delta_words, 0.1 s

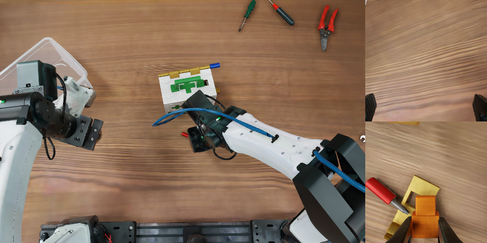R 57 766 193, -14 98 14, 95 9 29, 21. L -244 638 182, 5 99 16, 96 0 -29, 86. Camera 786, 0 95 31, 100 0 0

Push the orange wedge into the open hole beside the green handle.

R left 2 up 25 away 9 tipaway 2 cw 4 tipleft 1 close 7 L right 0 open 1
